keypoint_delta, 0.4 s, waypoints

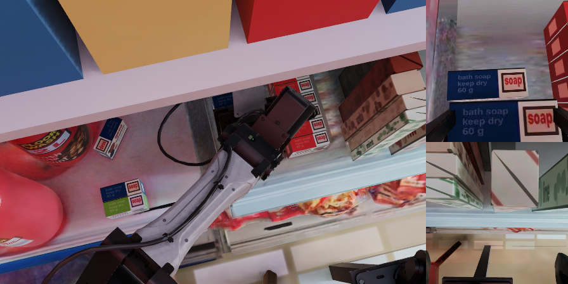R 375 581 151, -10 90 43, 97 0 22, 98. L 56 800 268, -11 77 63, 98 -4 22, 68. Camera 885, 0 97 25, 100 0 0

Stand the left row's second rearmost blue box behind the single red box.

R500500500 L499526498487508493495498495
